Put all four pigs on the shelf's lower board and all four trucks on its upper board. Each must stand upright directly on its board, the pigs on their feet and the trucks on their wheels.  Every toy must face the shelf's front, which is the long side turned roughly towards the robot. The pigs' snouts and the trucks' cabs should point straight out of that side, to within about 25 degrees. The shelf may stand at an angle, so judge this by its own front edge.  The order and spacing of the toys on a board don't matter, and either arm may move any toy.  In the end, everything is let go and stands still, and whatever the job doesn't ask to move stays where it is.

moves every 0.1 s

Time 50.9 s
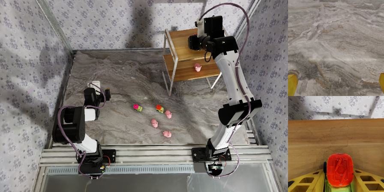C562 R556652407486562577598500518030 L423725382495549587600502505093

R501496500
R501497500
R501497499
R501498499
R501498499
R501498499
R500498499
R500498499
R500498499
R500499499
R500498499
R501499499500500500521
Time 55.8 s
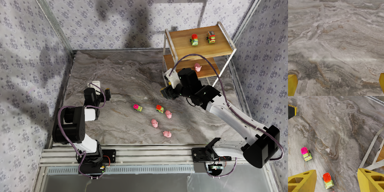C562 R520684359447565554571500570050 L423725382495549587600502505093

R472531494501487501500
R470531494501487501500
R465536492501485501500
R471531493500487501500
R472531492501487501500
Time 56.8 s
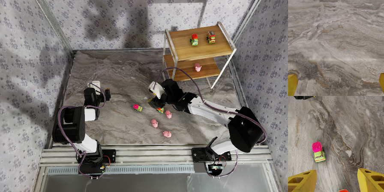C562 R503706356437566540554500584050 L423725382495549587600502505093

R471532489501486501500
R474532488500487500500
R483522489501489501500
R485518490501490501500
R486517490500491501500
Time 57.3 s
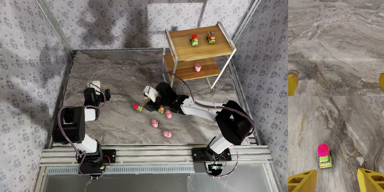C562 R495714355433565535545499589050 L423725382495549587600502505093

R486520490499491500500
R487520489499492500500
R489517490500492500500
R489515490500492500500
R490515489499492500500
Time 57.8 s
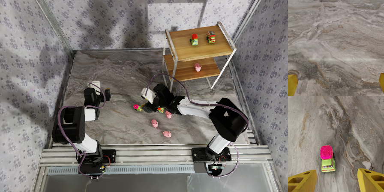C562 R492719355431565532541499591050 L423725382495549587600502505093

R490517489499493500500
R491515489499493500500
R492512490499494500500
R495510490499494500500
R496509491499495500500
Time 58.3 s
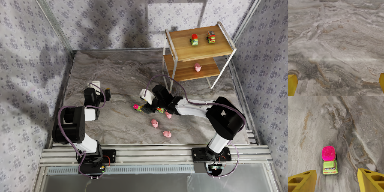C562 R491720354430565531540499592050 L423725382495549587600502505093

R496509490499495499500
R497510490499495499500
R498510491499496499500
R499508494499497499500
R500505497
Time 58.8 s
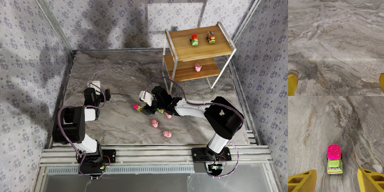C562 R490722352429565527536500593050 L423725382495549587600502505093

R500502499
hold
hold
R488499502499499500508
R476498505499497500508
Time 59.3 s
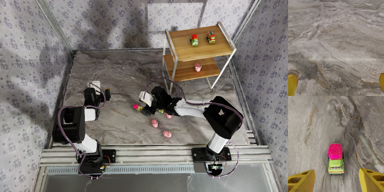C562 R489724352430566526534500594055 L423725382495549587600502505093

R476508506500497500505
R482511508
R492515507
R494514507
R494507506502500503500
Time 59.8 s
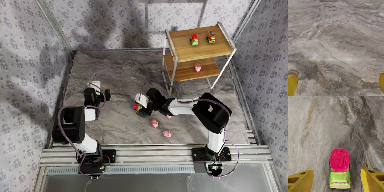C562 R484731353430567523532501595058 L423725382495549587600502505093

R495506505
R495507504
R496508504
R497509503
R496508503
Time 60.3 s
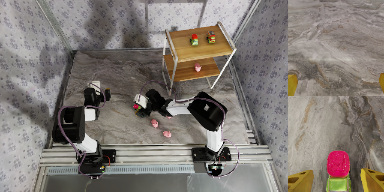C562 R482735354429566524532500595058 L423725382495549587600502505093

R496507503
R496507503
R497504503
R497500503
R497498503
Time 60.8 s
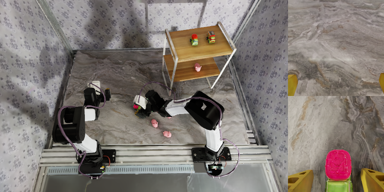C562 R482737354429566524532500595058 L423725382495549587600502505093

R498499502
R498499502
R498499502
R498499502
R498499502
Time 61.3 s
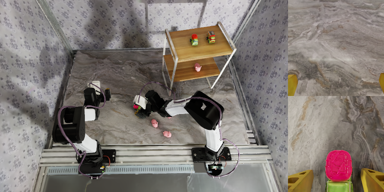C562 R481737354428566524532500595058 L423725382495549587600502505093

R498498502
R499498502
R499498502
R499498502
R499498502
R499498502
R499498502
R499499502
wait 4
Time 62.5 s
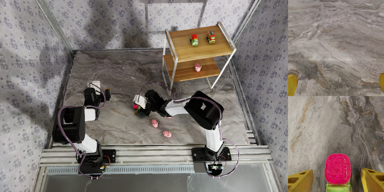C562 R481737354428565524531500595058 L423725382495549587600502505093

R501500500500501499460
R501500500500501499460
R501501500500501499461
R501500500500500499470
R501500500500500499470
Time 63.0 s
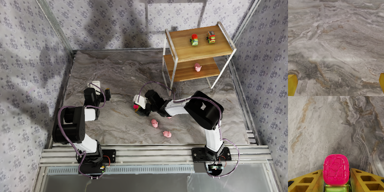C562 R481736354428565524531500595031 L423725382495549587600502505093

R501500500500500499470
R503491500
R504481499499501499490
R510465500500503500490
R516449501501505501490
R526433503502509503490
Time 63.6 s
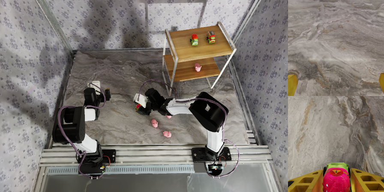C562 R483730354430567525533500594031 L423725382495549587600502505093

R535428505502512503490
R545434505500515502490
R553443506499518500490
R558451505497519498490
R559454503497519498490
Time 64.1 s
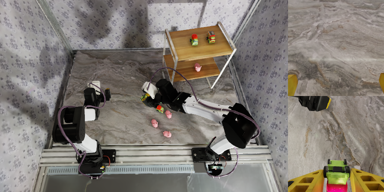C562 R494704356430561537547499588031 L423725382495549587600502505093

R559453503497519498490
R558449504499519499490
R557445505500520500490
R558444505500520500490
R559446505500520500490
